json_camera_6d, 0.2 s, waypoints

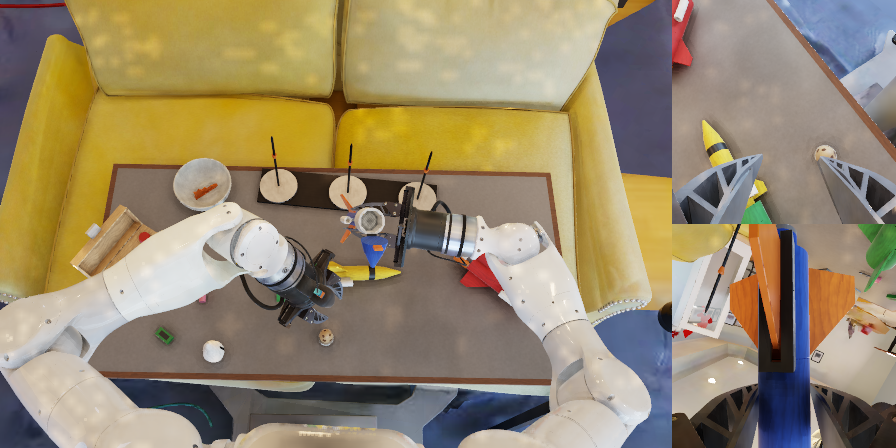R 40 -9 1144, -98 -15 10, -15 99 1, 30. L -11 148 1140, 47 45 76, -54 82 -16, 39. Camera 1459, 2 -41 -91
{"right": {"position": [0.040, -0.009, 1.144], "rotation": [0.101, 0.002, 0.995, -0.152, 0.988, 0.013], "gripper": 0.030}, "left": {"position": [-0.011, 0.148, 1.140], "rotation": [0.698, 0.340, -0.630, -0.544, 0.824, -0.158], "gripper": 0.039}}

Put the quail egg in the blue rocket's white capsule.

{"right": {"position": [0.040, -0.009, 1.144], "rotation": [0.100, 0.003, 0.995, -0.153, 0.988, 0.013], "gripper": 0.000}, "left": {"position": [-0.017, 0.182, 1.185], "rotation": [0.763, 0.384, -0.520, -0.581, 0.760, -0.291], "gripper": 0.041}}
